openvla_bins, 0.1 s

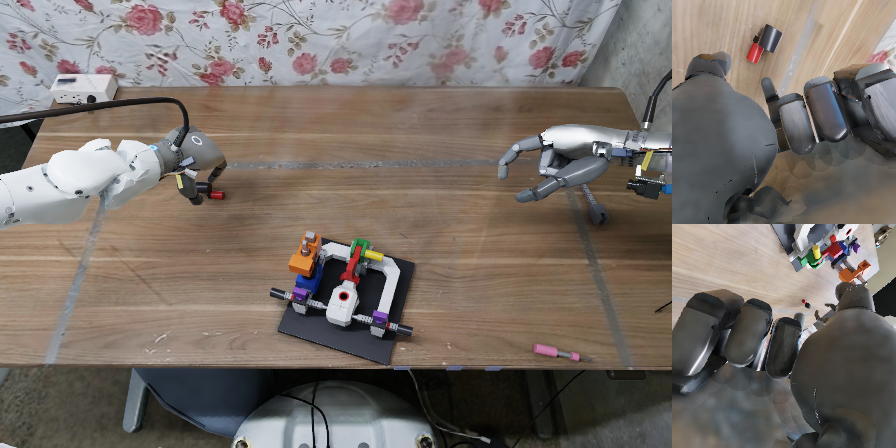R 279 -59 759, -66 64 39, 22 66 -71, 44, tips -55 -127 240, -53 -181 241, -18 -133 140, 0 -134 138, 15 -145 126. L -262 -71 965, -30 40 87, 30 -82 48, 37, tips -64 140 220, -64 187 220, -27 150 121, -12 153 121, 8 162 108. Camera 866, 0 -55 -84

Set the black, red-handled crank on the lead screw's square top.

128 128 128 128 128 128 123 128 128 128 128 128 128 128 128 128 128 128 128 128 128 128 130 125 133 129 130 123 108 128 128 128 128 128 128 128 128 128 128 128 128 128 128 128
